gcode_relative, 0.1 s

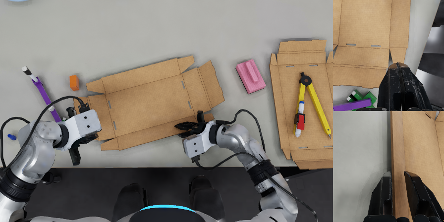R 279 -22 20, 22 79 -57, 76 23 61, 15. L 231 184 132, 20 -46 -86, -92 -38 -1, 0. Camera 60 6 938, 28 1 -96, 3 -100 0

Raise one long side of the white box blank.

T1 G91 G1 X1.4 Y0.4 Z2.7 A0.4 B-0.3 C-0.3 S0.0
